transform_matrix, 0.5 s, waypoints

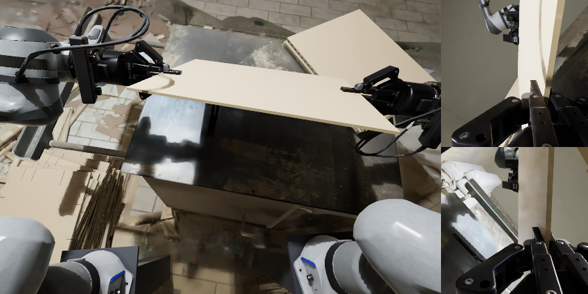R 364 -311 262, 18 98 1, 60 -12 79, 6. L 428 70 260, -17 -98 0, -60 11 -79, 6. Camera 76 2 676, 38 -5 -92, -6 -100 3
right matrix: -0.779 0.600 0.182 0.364 0.138 -0.120 0.983 -0.311 0.611 0.791 0.011 0.262; gripper: 0.006
left matrix: -0.778 -0.604 -0.174 0.428 0.136 0.109 -0.985 0.070 0.614 -0.790 -0.003 0.260; gripper: 0.006

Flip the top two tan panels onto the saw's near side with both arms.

right matrix: -0.056 0.982 0.179 0.365 0.008 -0.179 0.984 -0.311 0.998 0.057 0.002 0.262; gripper: 0.000
left matrix: -0.056 -0.983 -0.174 0.431 0.012 0.173 -0.985 0.069 0.998 -0.057 0.002 0.262; gripper: 0.000
